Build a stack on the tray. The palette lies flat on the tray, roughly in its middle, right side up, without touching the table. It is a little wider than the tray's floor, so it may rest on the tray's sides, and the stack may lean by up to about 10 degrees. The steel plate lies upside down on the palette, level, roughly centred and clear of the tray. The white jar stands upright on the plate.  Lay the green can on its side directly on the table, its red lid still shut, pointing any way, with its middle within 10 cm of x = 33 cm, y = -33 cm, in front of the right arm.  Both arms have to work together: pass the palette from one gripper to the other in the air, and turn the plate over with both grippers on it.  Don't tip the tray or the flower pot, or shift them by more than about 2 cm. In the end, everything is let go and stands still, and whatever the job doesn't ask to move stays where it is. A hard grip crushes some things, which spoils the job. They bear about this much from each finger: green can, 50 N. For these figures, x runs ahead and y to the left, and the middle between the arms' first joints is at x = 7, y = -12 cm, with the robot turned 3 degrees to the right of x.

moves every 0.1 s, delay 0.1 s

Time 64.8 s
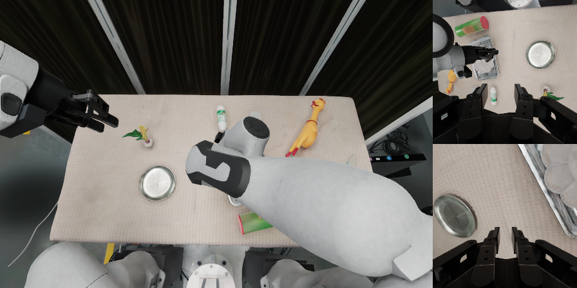C568 R490701301459590487589537475019e547560237 L439619310546589500411546497037e392577193

R451519514508476526500
R445520514508474530500
R442522517509473532500
R446521518509475531500
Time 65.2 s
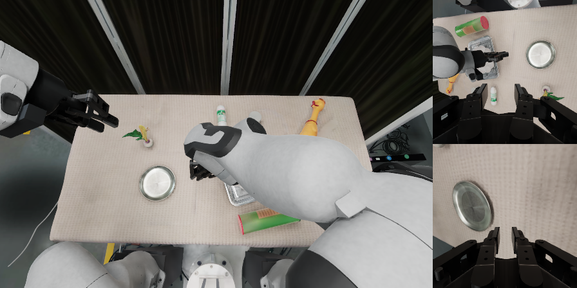C568 R480707302444581482583556496019e541565248 L439619310546589500411546497037e392577193

R449520518508477529500
R457515515507482524500
R462509513506487520500
R471502510505493514500
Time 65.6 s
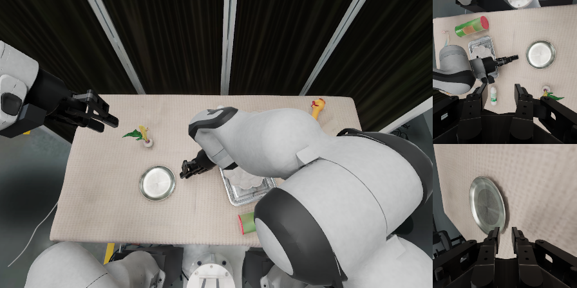C568 R469715306431567471565574517019e537574262 L439619310546589500411546497037e392577193

R477496507504496510500
R482491504503498507500
R484489503503499506500
R486488502502500506500
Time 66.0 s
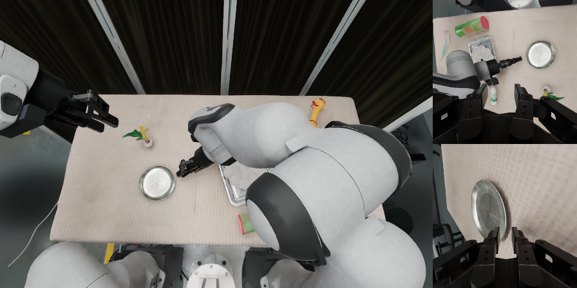C568 R467716308430565469561576520019e536578267 L439619310546589500411546497037e392577193

R487489501502500506500
R490491500502500505500
R494493500501500503500
R498496500
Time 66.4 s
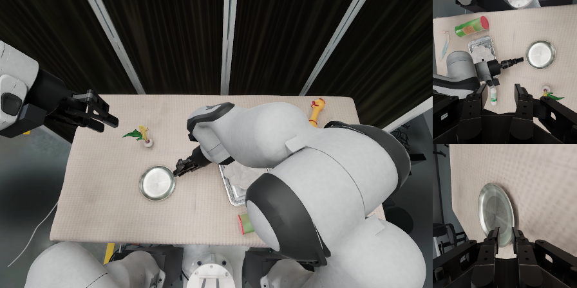C568 R464715308427562470558578522019e536578266 L439619310546589500411546497037e392577193

R500497500
R501498500
R501498499
R501498499
R501498499
R501499499
hold
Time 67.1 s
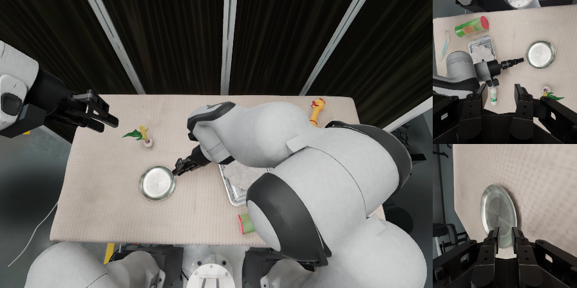C568 R463714308427561471557579522019e536578267 L439619310546589500411546497037e392577193

R501500498
R501500498
R501500498
R498508500
R495517503
R495521503
R495525504
R495524505
R494521507
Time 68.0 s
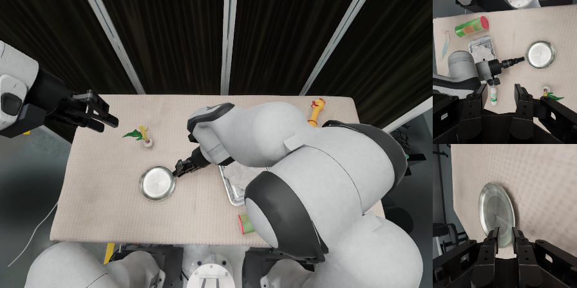C568 R463717307427561470557579521019e535579268 L439619310546589500411546497037e392577193

R491518507
R489515506
R487514505
R486514504
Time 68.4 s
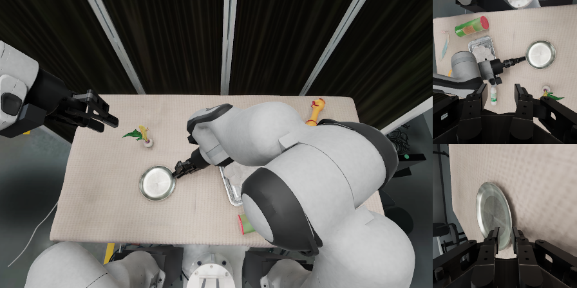C568 R462718307426560469557580520019e534581269 L439619310546589500411546497037e392577193

R487515504
R487517504
R488518504
R488519504502500498500
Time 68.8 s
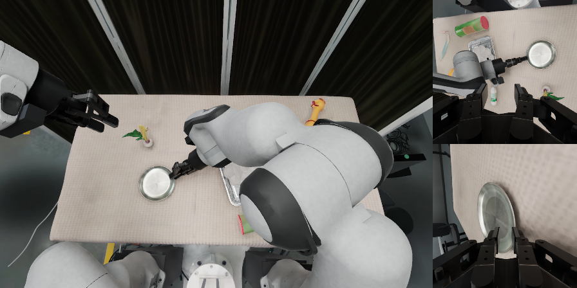C568 R460718306426560469556580520019e534581269 L439619310546589500411546497037e392577193

R489520504502500498500
R490520504502500498500
R492519504502500498500
R493518504502500498500
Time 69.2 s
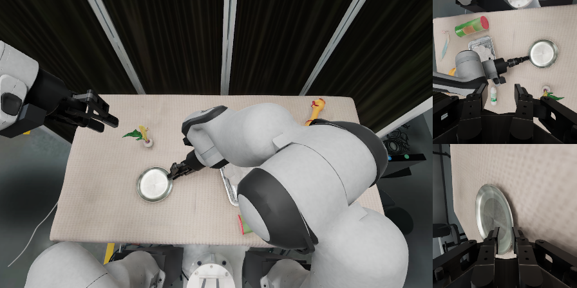C568 R458719306425559469556581520019e533582270 L439619310546589500411546497037e392577193

R494517505502500498482
R494517505502500497482
R494516505503500497485
R493515505502500498494
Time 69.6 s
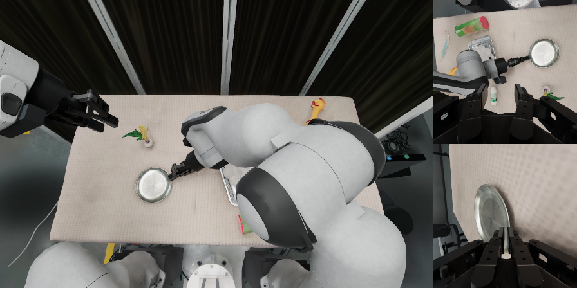C568 R457720306426560470556580520004e532583270 L439619310546589500411546497037e392577193

R494512504
R496510503
R498495502
R499480502
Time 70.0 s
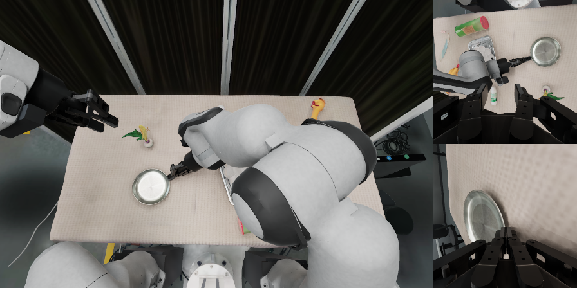C568 R456722306426561470557580521002e531584271 L439619310546589500411546497037e392577193

R499463502500500501499
R500449500499500502499
R502441497498499504499
R506440492496499505499
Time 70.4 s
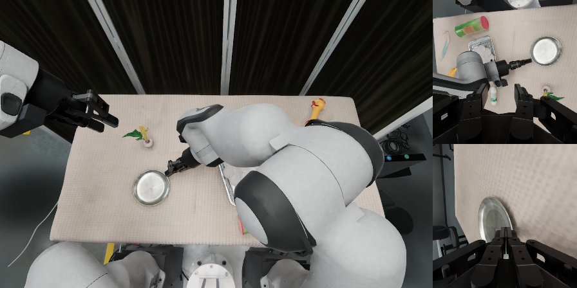C568 R453715309425559472555580522002e532581269 L439619310546589500411546497037e392577193

R510449489496498504499
R514460489496498503499
R515474488496498501499
R514484488496498500499
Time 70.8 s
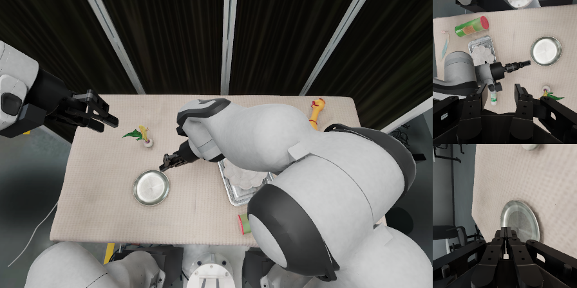C568 R452702309421555472551584521002e536575263 L439619310546589500411546497037e392577193

R513489488496498499499
R512491489497498499499
R511491490497498499499
R511491490497498499499
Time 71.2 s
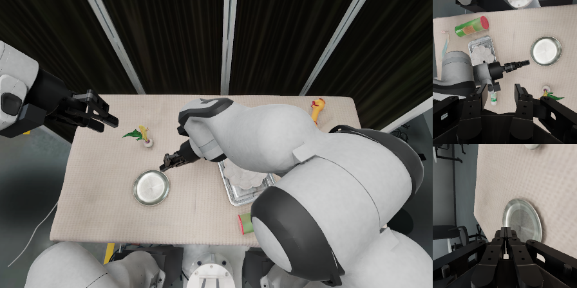C568 R453702308421554471551584520002e537574262 L439619310546589500411546497037e392577193

R510491492497498499499
R508493495
R504496498
hold
